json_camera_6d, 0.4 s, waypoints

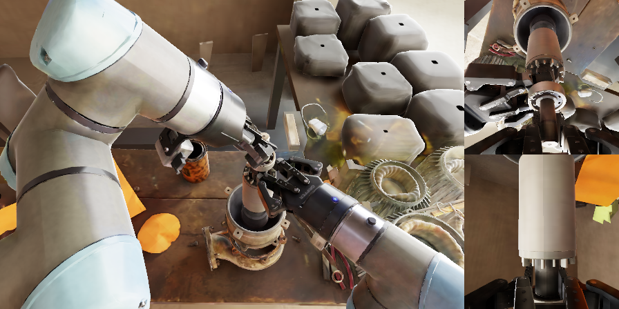R 56 19 487, -66 -49 57, -74 53 -41, 30. L 54 -18 438, 56 24 79, -45 -71 54, 20. Camera 815, 0 -60 -80
{"right": {"position": [0.056, 0.019, 0.487], "rotation": [0.097, 0.696, 0.712, -0.744, 0.526, -0.412], "gripper": 0.030}, "left": {"position": [0.054, -0.018, 0.438], "rotation": [-0.690, 0.661, 0.295, -0.453, -0.712, 0.537], "gripper": 0.020}}

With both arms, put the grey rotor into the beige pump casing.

{"right": {"position": [0.059, 0.020, 0.482], "rotation": [0.103, 0.683, 0.723, -0.744, 0.535, -0.400], "gripper": 0.000}, "left": {"position": [0.057, -0.019, 0.433], "rotation": [-0.679, 0.665, 0.309, -0.454, -0.712, 0.535], "gripper": 0.000}}
